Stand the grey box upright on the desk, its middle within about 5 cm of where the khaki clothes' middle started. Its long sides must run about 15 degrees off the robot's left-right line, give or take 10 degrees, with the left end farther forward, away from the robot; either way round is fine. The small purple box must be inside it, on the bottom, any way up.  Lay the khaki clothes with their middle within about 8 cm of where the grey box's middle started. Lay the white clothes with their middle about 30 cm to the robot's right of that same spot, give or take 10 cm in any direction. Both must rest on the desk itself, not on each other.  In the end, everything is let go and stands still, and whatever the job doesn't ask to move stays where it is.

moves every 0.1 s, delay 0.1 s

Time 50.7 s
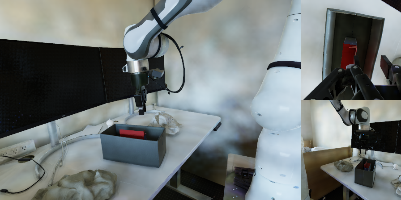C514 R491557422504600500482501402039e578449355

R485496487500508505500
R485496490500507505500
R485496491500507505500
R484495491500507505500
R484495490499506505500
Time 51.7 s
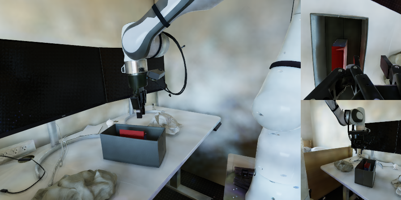C514 R490558415504600500475501403039e579449352

R485495499499504505500
R485495499499504505500
R488495499499503504500
R491496500
R494497501
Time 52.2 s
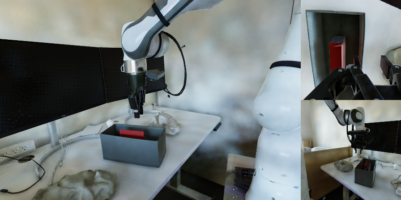C514 R487557414500600500472500404039e580449351

R497498502
R498498502
R499499502
hold
hold
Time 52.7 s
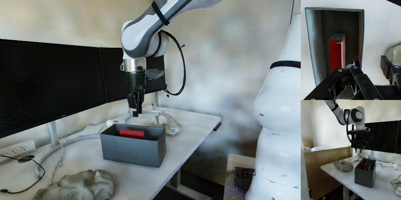C514 R486556415499600500472500404039e580449352

hold
R500502500
R500502500
hold
hold
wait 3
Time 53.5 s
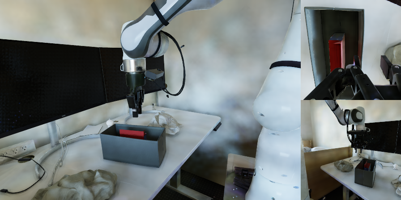C514 R486557415500600500472499404039e579449352

hold
hold
hold
R495509502
R489518504
R481530506
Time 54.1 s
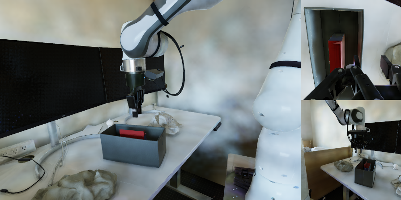C514 R486558415500600498472499404039e577449355

R473539509
R468545511
R474535509
R474536508
R475535508
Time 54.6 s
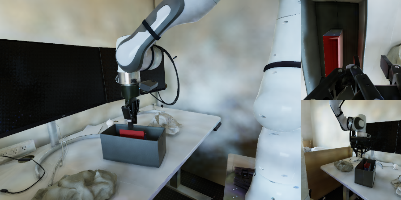C514 R479571417501600497473497404039e570451363

R478532507503501501500
R482532504503501501500
R486530503503501501500
R489527502503501501500
R491521501502501501500
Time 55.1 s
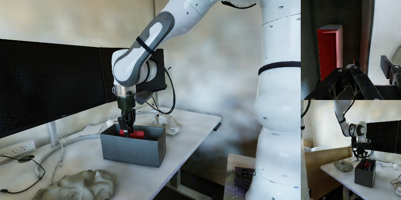C514 R475583418502600498473498404039e563454371

R492517501502501502500
R493514501503501502500
R494512502503501502500
R495511501503501502500
R495511501503501502500
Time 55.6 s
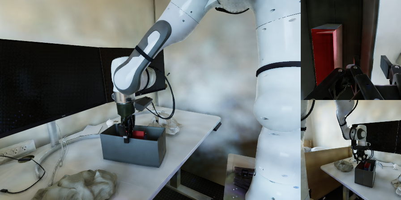C514 R474588419502600497473498404039e560456374

R495511501503501502500
R496510501503501502500
R496507500503501502460
R497504500503501502460
R497502500503501502463
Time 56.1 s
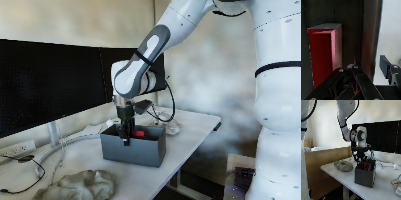C514 R474591419502600498473498404027e559457376

R497500500503501502473
R497500500503501501483
R498500500503501501492
R498500500502501501493
R499501499501501501493
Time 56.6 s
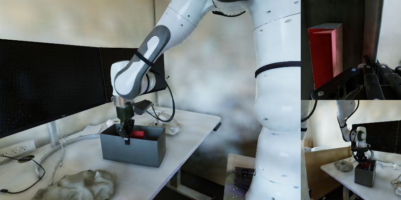C514 R473590419501600499472500404007e559457376

hold
hold
R501501498
R501500498
R501500498
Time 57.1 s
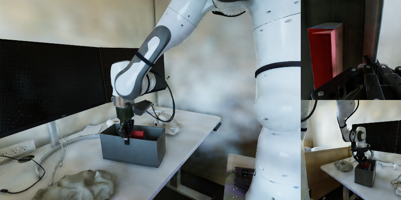C514 R473591419500600500471500404007e559457376

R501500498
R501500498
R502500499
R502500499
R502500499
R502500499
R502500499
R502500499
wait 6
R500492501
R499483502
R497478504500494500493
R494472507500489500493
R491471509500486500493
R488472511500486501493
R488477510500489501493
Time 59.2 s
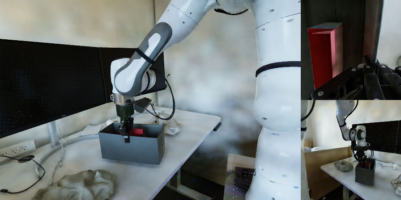C514 R473587419501600500480500402006e560456374

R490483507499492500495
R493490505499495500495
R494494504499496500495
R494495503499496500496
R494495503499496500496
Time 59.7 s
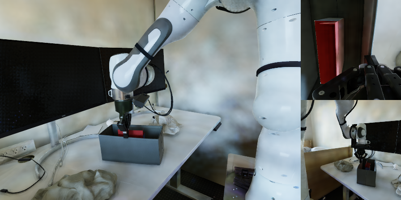C514 R472584420500600501484501401004e561456374

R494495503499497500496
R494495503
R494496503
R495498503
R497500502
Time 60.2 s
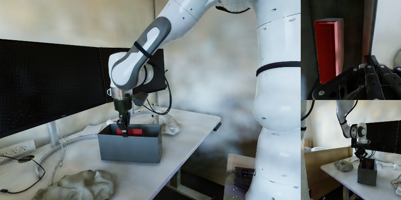C514 R471582421500600500487500401004e561456374

hold
hold
hold
hold
hold
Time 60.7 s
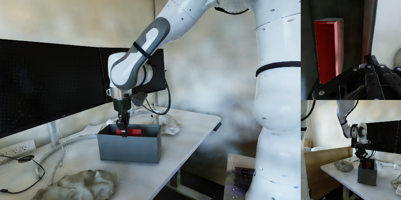C514 R470582421500600500487500401004e560456375

hold
R499499502500497500496
R496499504500494500496
R491499508500487500496
R487500512500482500496
R483502515500477499496
R481503517500475499496
R479504519501473499496
